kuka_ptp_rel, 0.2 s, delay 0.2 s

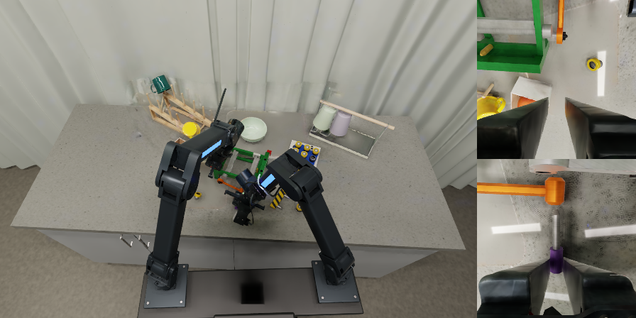R joints 38 134 62 3 -12 -122, 305 32 19, 13 37 -92, -27 -88 -39, 14. L joints -26 124 94 -56 -21 -97, 408 124 183, 21 30 -93, -94 34 -10, 17. Camera -164 44 1059, 56 -2 -83, -3 -100 0

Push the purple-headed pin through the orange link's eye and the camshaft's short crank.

R: PTP_REL {A1 -0.46, A2 0.25, A3 0.71, A4 -0.57, A5 -0.14, A6 -0.42}
R: GRIP(0.0)
L: GRIP(17.2)
